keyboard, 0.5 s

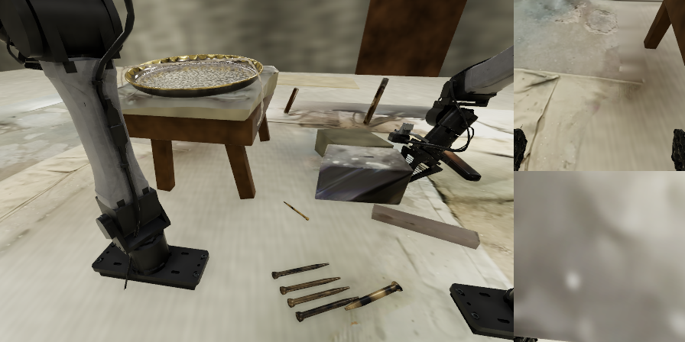R 408 322 541, -50 86 -6, 21 19 96, 66. L -420 72 598, 12 56 82, 99 1 -15, 94. Camera 385, 1 51 86, 100 -1 0

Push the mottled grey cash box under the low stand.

R> a50 f2 w13 e1 j7 x1
